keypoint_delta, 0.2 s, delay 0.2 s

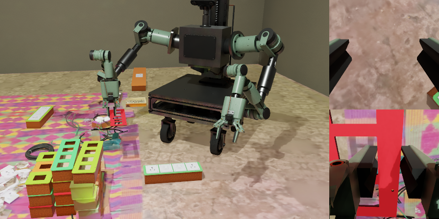R -302 651 1720, 1 100 1, -98 1 -18, 23. L 275 621 1306, -25 86 -45, -86 2 51, 64. Base. Camera 948, 0 34 94, 100 0 0

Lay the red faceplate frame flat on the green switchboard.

R587500427490500511507499489 L399466546547526549517528564 B500500500
